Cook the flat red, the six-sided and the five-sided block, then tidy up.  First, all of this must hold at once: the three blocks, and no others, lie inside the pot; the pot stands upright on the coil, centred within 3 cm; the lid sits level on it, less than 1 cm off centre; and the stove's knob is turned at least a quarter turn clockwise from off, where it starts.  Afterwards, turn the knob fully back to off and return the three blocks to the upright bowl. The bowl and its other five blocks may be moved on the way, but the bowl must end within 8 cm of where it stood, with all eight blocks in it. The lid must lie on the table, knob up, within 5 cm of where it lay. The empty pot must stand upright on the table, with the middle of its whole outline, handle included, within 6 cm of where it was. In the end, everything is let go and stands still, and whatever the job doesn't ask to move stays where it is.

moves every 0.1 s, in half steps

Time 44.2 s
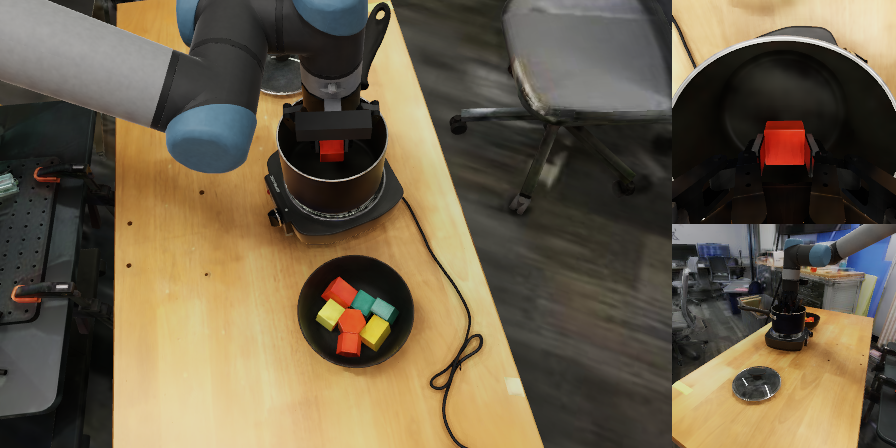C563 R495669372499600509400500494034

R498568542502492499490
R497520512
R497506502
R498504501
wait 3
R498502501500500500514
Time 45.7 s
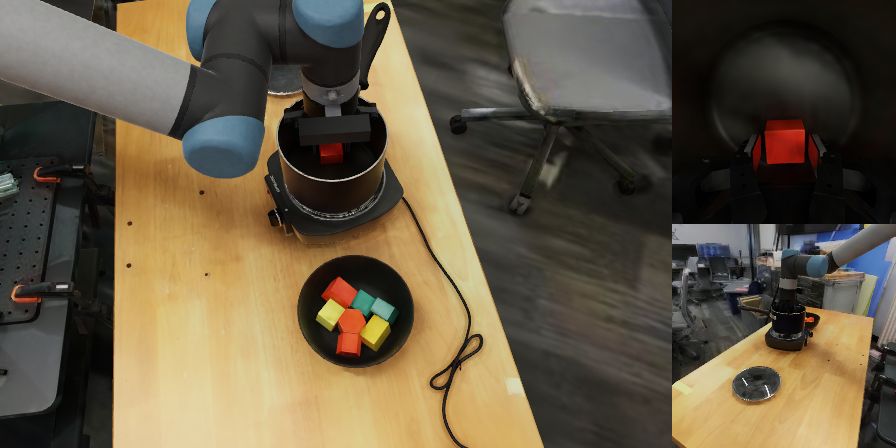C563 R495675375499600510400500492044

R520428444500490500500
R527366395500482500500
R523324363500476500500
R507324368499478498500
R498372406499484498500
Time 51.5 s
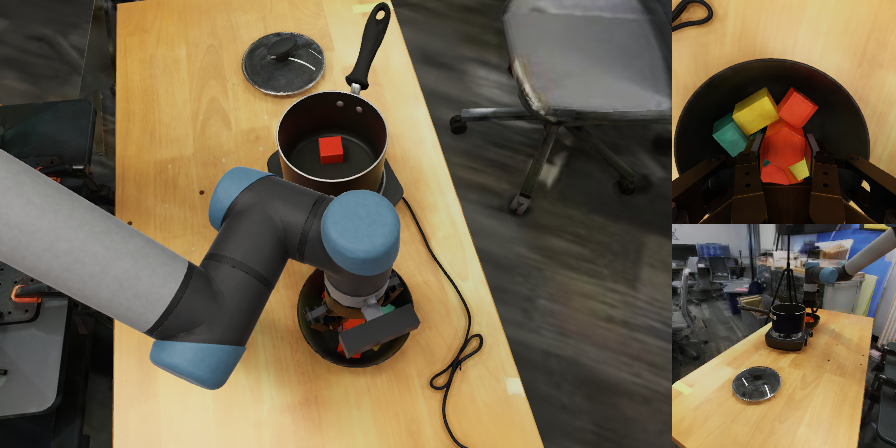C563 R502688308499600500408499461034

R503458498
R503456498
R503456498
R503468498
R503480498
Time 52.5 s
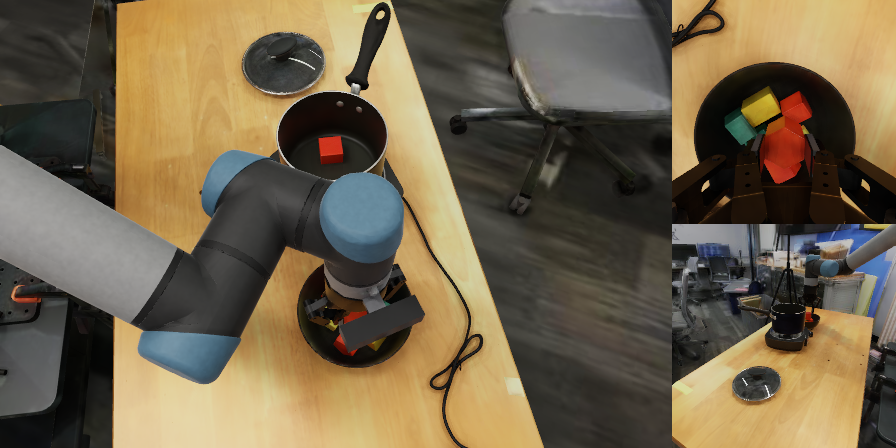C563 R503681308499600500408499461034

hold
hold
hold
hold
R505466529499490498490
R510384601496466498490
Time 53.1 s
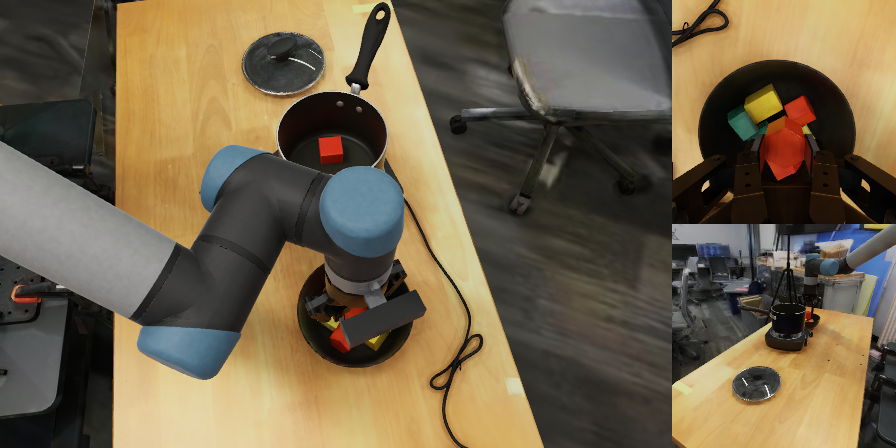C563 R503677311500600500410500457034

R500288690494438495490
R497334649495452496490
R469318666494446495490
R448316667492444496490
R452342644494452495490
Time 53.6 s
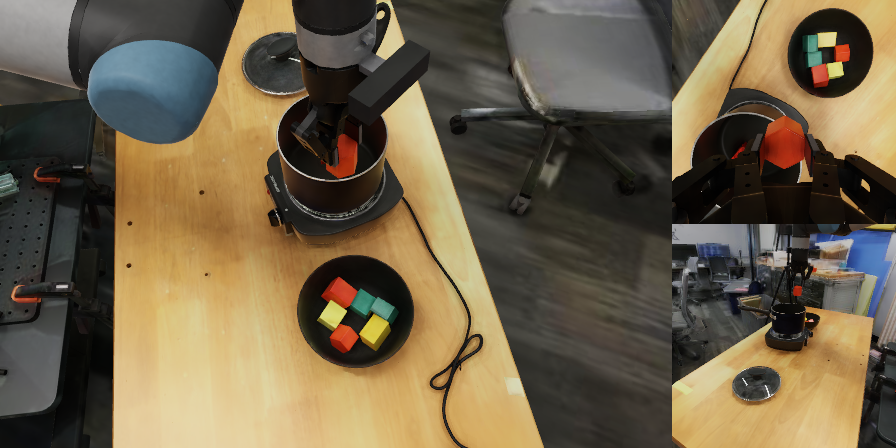C563 R498633350504600496437499422034

R466412580496474498490
R486470528498492501490
R490478523498494501490
hold
hold
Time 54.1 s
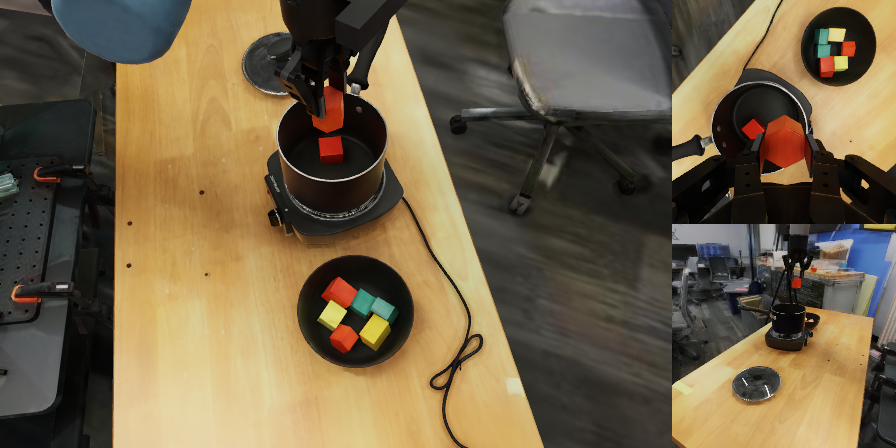C563 R495625357505600495443499418034

hold
R509530505
R528596514
R544678524
R541728534
R524722534
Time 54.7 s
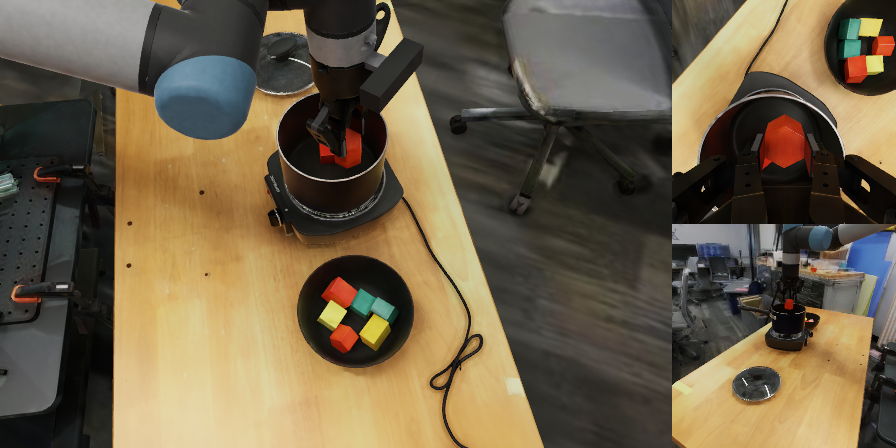C563 R502656361505600495443499418034

R508662527
R500580513
R498526504
R496508501
R498506501
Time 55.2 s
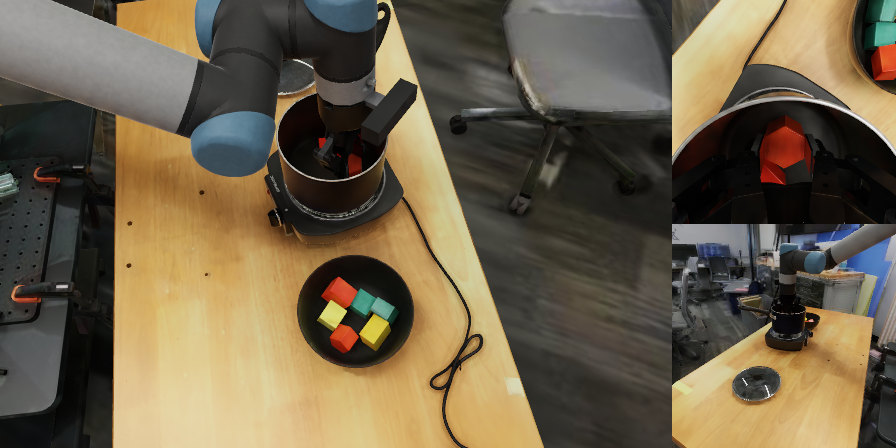C563 R502670363505600495443499418034

R498506501
hold
hold
hold
R498502501500500500514
R498502501500500500510
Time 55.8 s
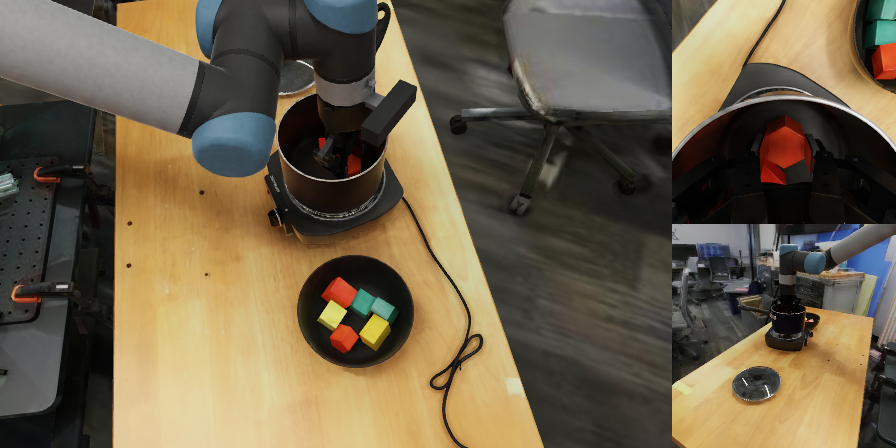C563 R502671364505600495443498418037

R500500500500500500510
R500500500500500500505
hold
hold
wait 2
R504482499
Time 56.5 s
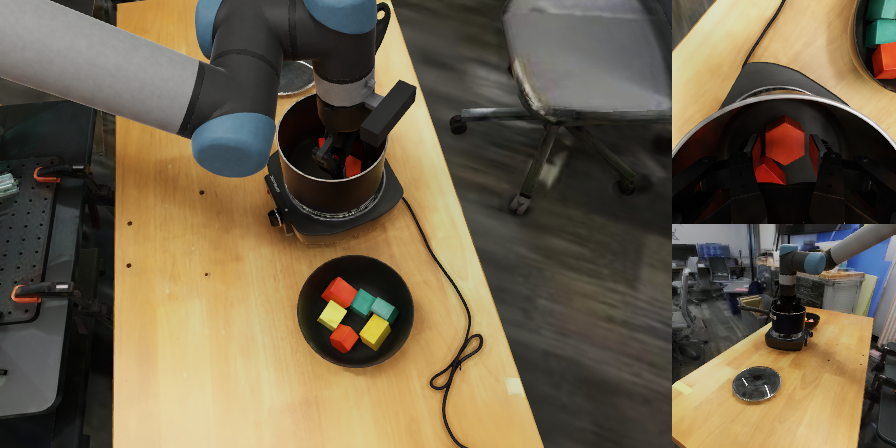C563 R502671364505600495443498418044

R509438498498498501500
R514380499498496504500
R510334500496494505500
R500316500496494505500
R487332500495494504500
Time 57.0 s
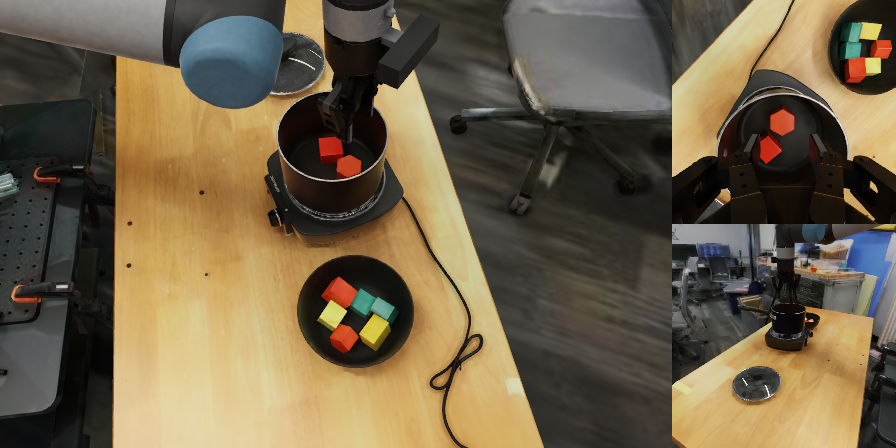C563 R503642363501600493446494416044

R487380500
R493440501
R498480501
R498492501
R498492501
R500492500
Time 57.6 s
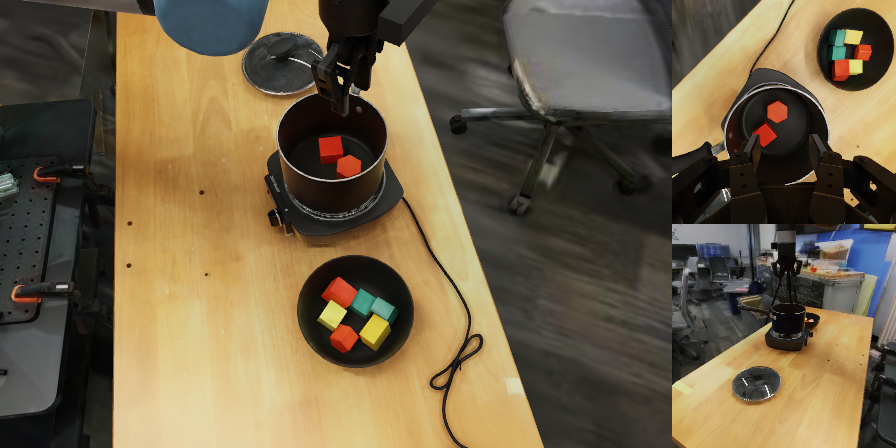C563 R502632363500600492447493416044

R500492500
R500494500
R498496501
hold
hold
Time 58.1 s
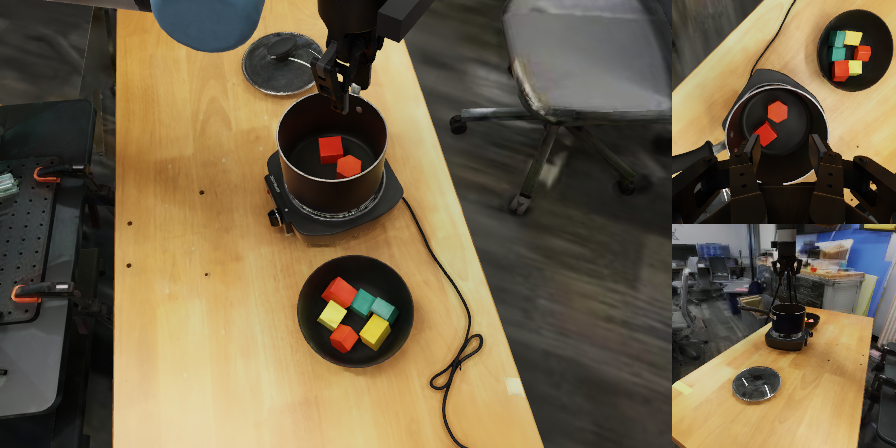C563 R502631363501600492447493416044

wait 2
R510530464501500504500
R528606377500498510500
R535698268502498519500
R520658317501498514500
R495674298504498515500
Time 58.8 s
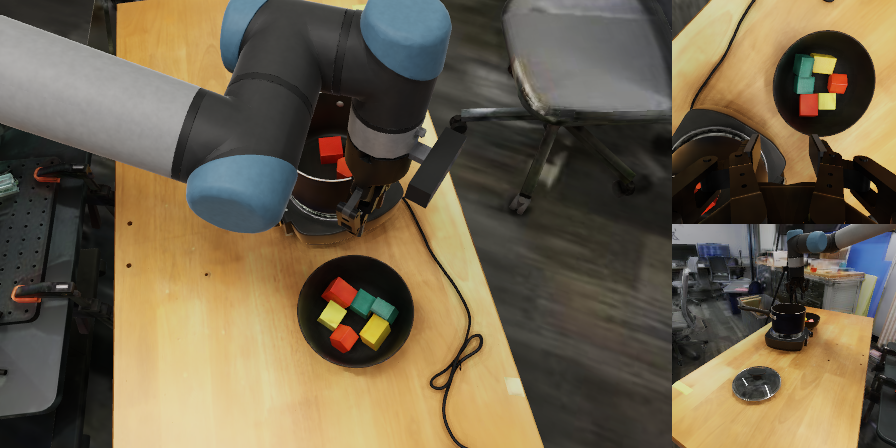C563 R507657332492599492449489415044

R471680297507498515500
R472654327505498514500
R475590403503498508500
R489536466
R491530472
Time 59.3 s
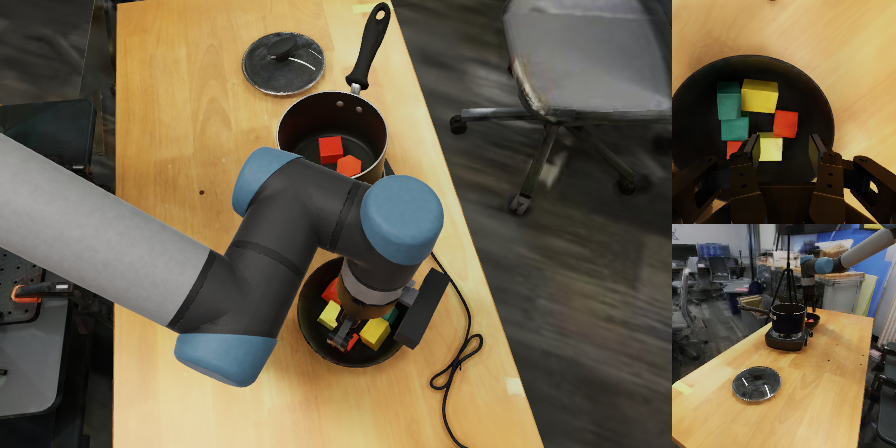C563 R502681304486599495451489413044

R498508497
R498506497
R499506498
R499506498
R499504498
hold
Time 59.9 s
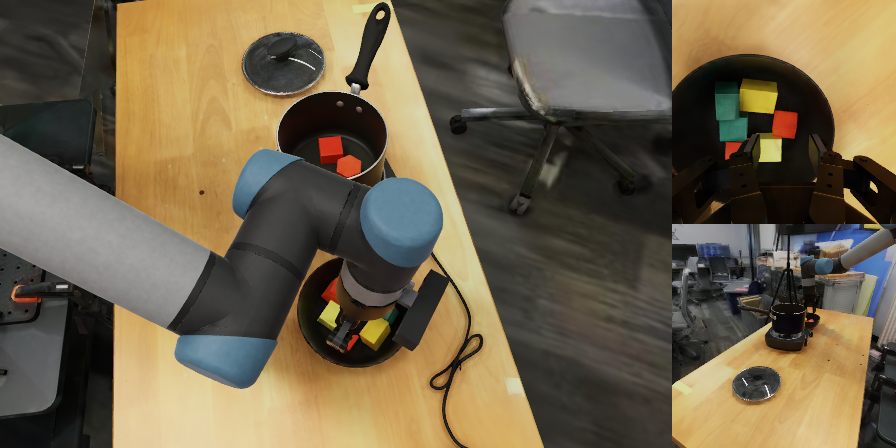C563 R502682304486599495451489413044

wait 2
R499512498494504499500
R497522500490506497500
R496530501489508496500
R496530501489506496500
R496532501488506494500
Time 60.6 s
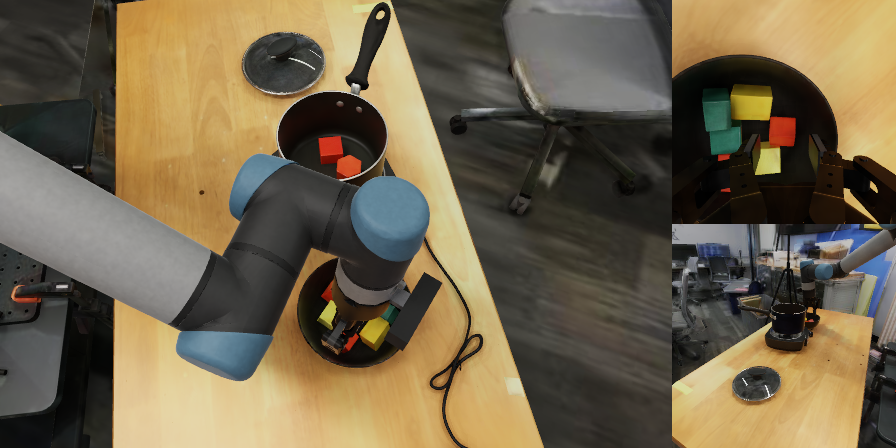C563 R501687303488599489447484417044

R497532502488506494500
R498520504492504496500
R500518503
R498520501
R498520501
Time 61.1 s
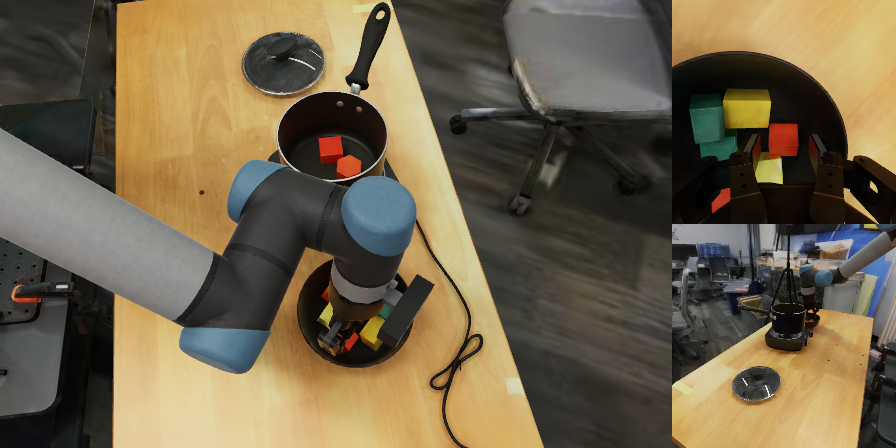C563 R500692303489598484445481419044

R497514500
R497512500
R497510500
R500506500
hold
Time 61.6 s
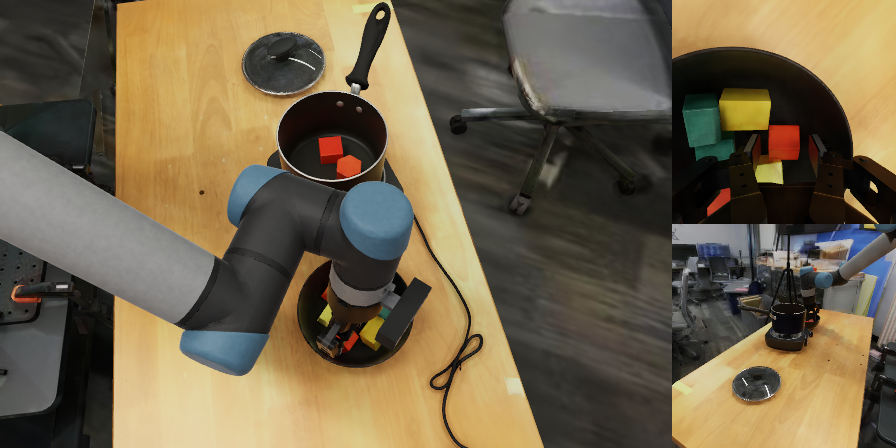C563 R500694303489598484445481419044

hold
hold
hold
R500500500500500500460
R500498500500500500460
R500498500500500500460
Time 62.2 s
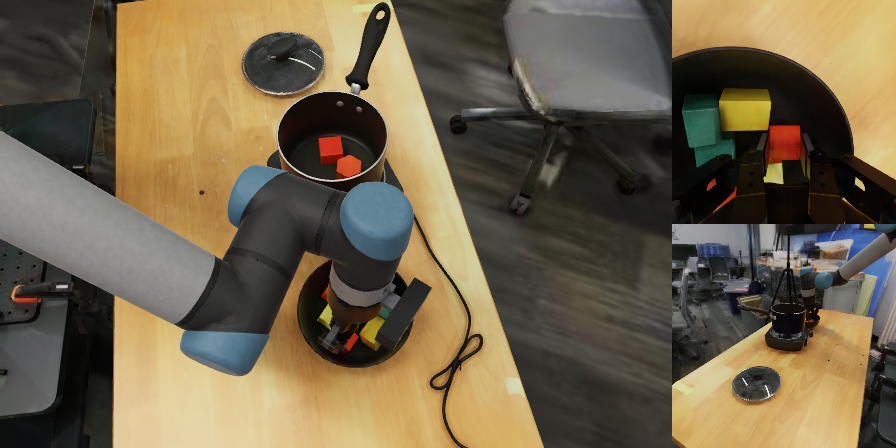C563 R500694303489598484445481419027

R500498500500500500473
R501488502500500500474
R502476503500500500474
R504468505500500500474
R505464506
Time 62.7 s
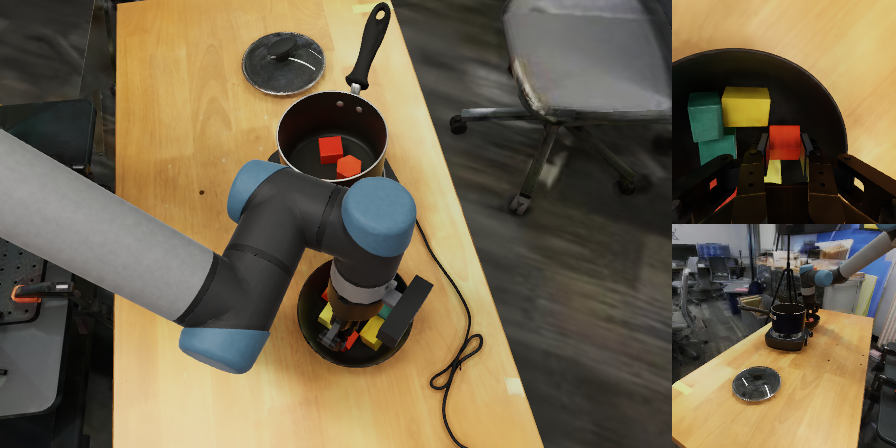C563 R500691303489598485445481419026

R506462508
R506462508
R506472505
R505482504
R504490502
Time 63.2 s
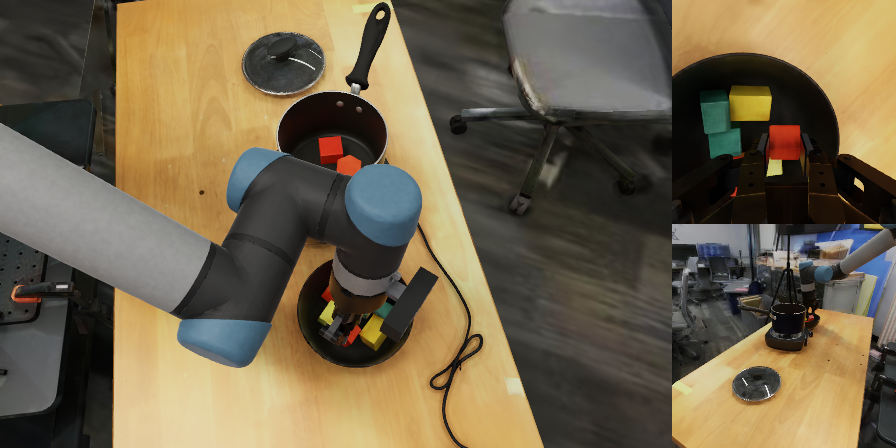C563 R501687304489598485445481419026

R502492503
R502492503
R502494503
R501496502
hold
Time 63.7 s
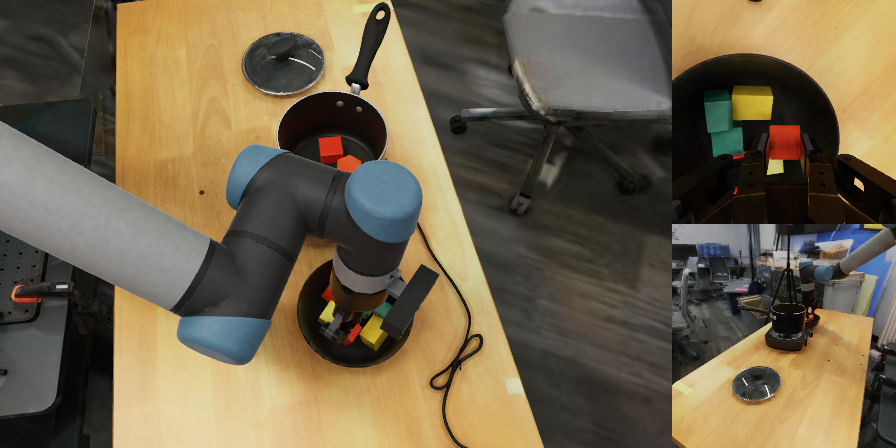C563 R501686304489598484445481419026

hold
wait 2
R501484512501496502490
R505440542504486502490
R504378583506470505490
R496322622509454505490
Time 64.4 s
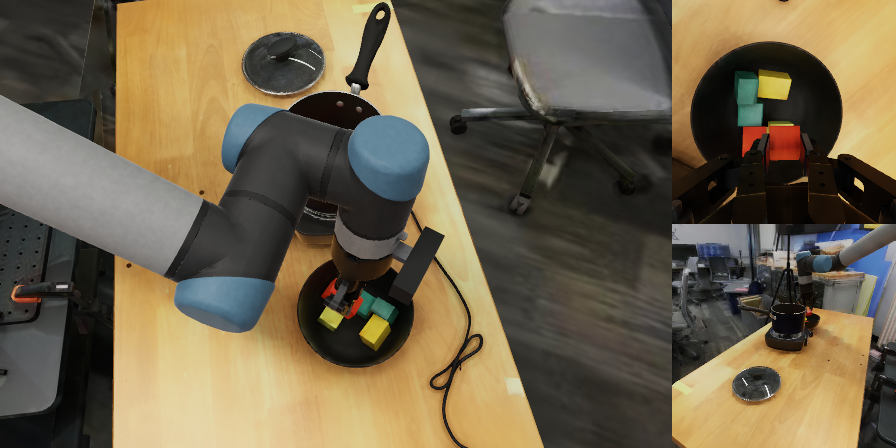C563 R501672314489598486455482412026

R477286650511444507490
R452270664512440509490
R430274661510440510490
R415296642509446508490
R417338612509456505490
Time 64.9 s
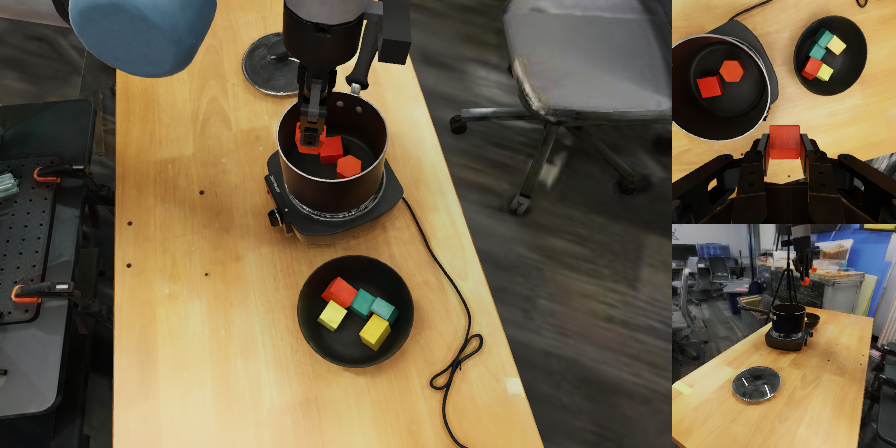C563 R488623349488599489499488401026

R441398571505472504490
R473456531503488500490
R495490506
hold
hold
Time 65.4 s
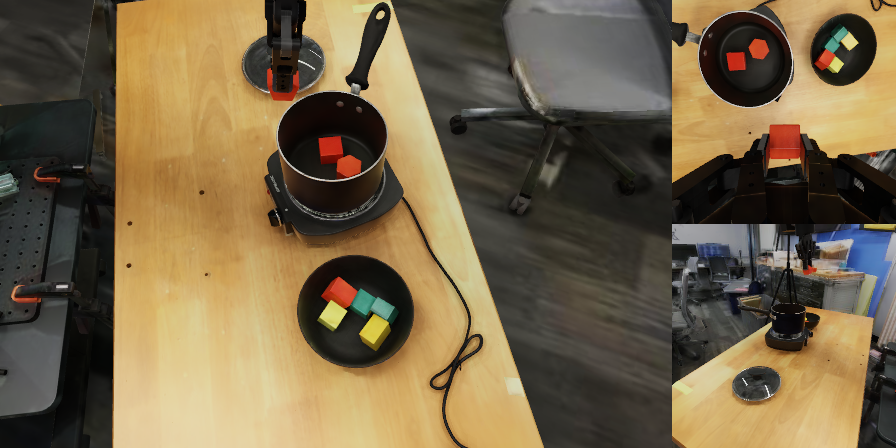C563 R482613355488599489508490401026

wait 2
R506518501501496502490
R519564505502486503490
R534624514504474505490
R538678523506464505490
R530708530508458507490
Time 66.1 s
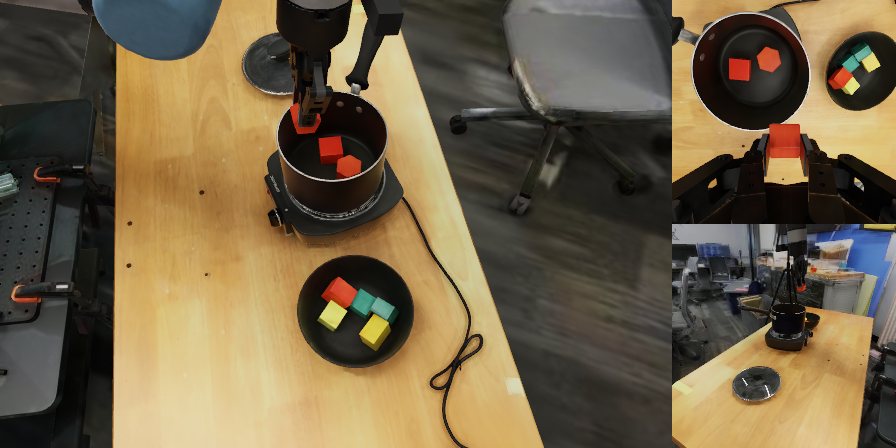C563 R488636358488599490525493403026

R515718532509456508490
R500704530509458508490
R490666526508466507490
R488610517504478505490
R490552510502490503490
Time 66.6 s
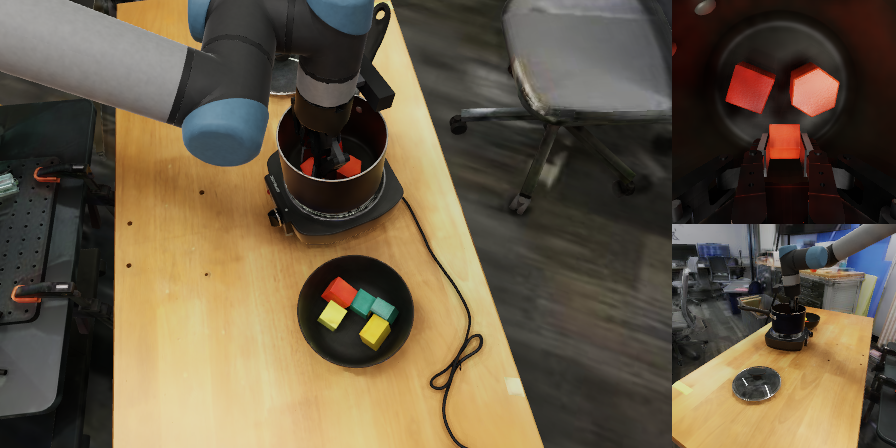C563 R488671363486599492548500413026

R495518504
R497508502
R497508500
R497508500
R497504500
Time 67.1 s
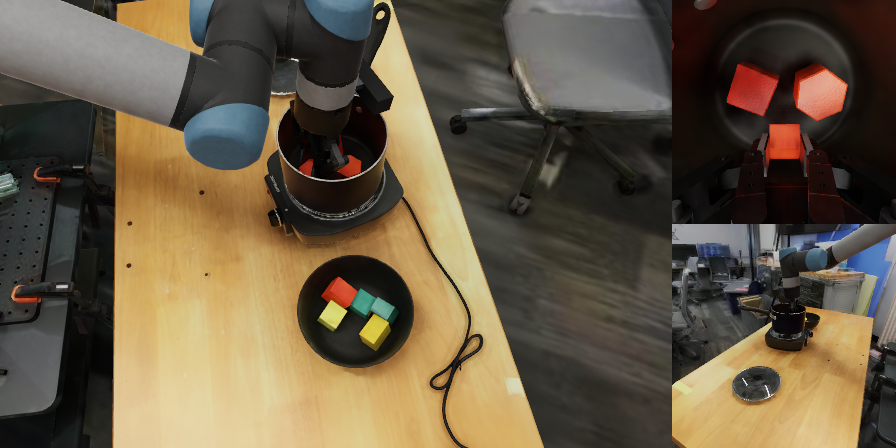C563 R488673363486599492550501413026

hold
hold
R500502500500500500518
R500500500500500500518
R500500500500500500518
